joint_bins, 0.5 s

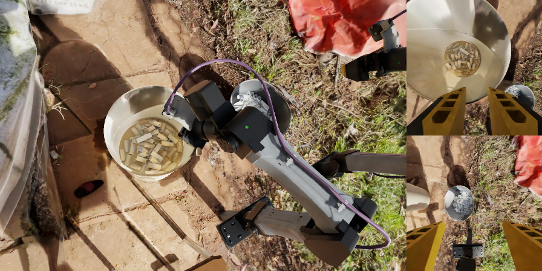R joints -12 77 98 -83 -5 -10, 276 -223 509, 47 0 -88, -1 -100 0, 93. L joints 16 86 77 -57 1 -20, 337 270 388, 40 9 -91, 55 -82 16, 30. Camera 211 459 988, 13 -33 -93, -47 -85 24

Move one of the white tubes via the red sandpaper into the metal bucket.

128 128 128 128 128 128 255 132 157 123 154 122 85 83
